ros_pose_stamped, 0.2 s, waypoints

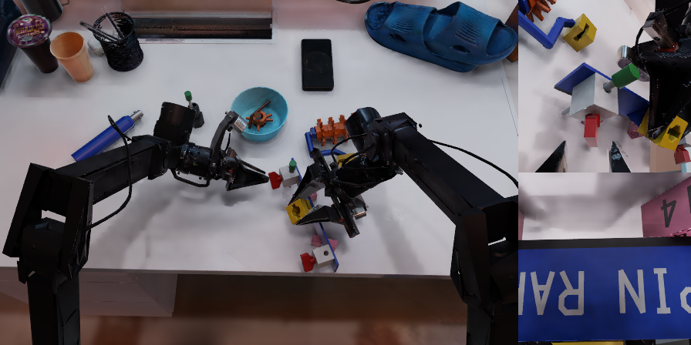R 334 -36 77, -30 74 -61, -93 -37 0, 34. L 410 36 65, -2 -93 -36, -65 -27 71, 25. Camera 17 -3 843, 46 5 -89, 5 -100 -3
right_pose: {position: {x: 0.3343, y: -0.0363, z: 0.0770}, orientation: {x: -0.742, y: 0.503, z: 0.367, w: 0.248}}
right_gripper: {position: 0.0340}
left_pose: {position: {x: 0.4100, y: 0.0359, z: 0.0651}, orientation: {x: 0.773, y: -0.290, z: 0.187, w: 0.532}}
left_gripper: {position: 0.0250}

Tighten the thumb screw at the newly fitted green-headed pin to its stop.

right_pose: {position: {x: 0.3353, y: -0.0381, z: 0.0758}, orientation: {x: -0.743, y: 0.506, z: 0.365, w: 0.244}}
right_gripper: {position: 0.0232}
left_pose: {position: {x: 0.4067, y: 0.0156, z: 0.0552}, orientation: {x: 0.770, y: -0.292, z: 0.188, w: 0.534}}
left_gripper: {position: 0.0265}
